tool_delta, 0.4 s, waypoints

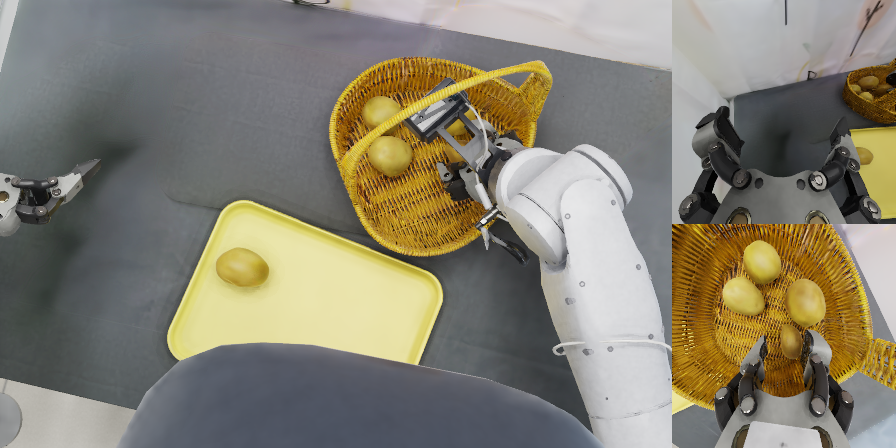R 151 967 249, -29 86 42, 75 -7 66, 49. L -299 804 233, 44 28 85, 89 0 -46, 121. Camera 1034, 0 99 17, 100 0 0

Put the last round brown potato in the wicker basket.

R502451452496517522499
